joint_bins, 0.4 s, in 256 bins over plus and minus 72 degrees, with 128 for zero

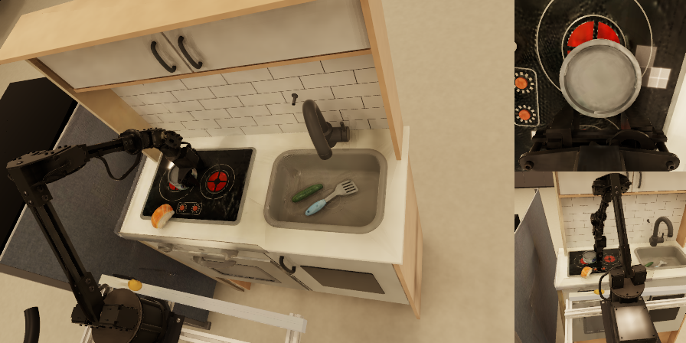R joints 9 37 12 3 40 87, 343 57 87, -1 0 -100, 99 14 -1, 42. Camera 24 -500 767, 39 46 -80, 25 -88 -40

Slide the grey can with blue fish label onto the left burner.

131 128 127 126 129 134 208
